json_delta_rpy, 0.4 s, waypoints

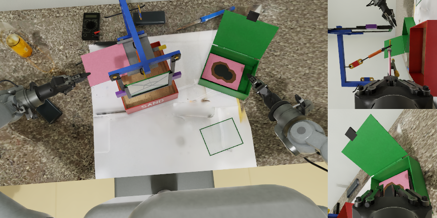R 453 -334 127, 82 25 -51, -28 -61 -74, 21. L 484 234 179, 34 -94 0, 0 0 -100, 3. Camera 129 1 1044, 24 -2 -97, -7 -100 0

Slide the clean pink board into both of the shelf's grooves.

{"right": {"rotation": {"roll": 0.0, "pitch": -0.1, "yaw": -0.1}, "grip": 0.24}, "left": {"position": {"x": 16.2, "y": -51.9, "z": -0.1}, "rotation": {"roll": 0.0, "pitch": 0.0, "yaw": -0.4}, "grip": 0.00}}
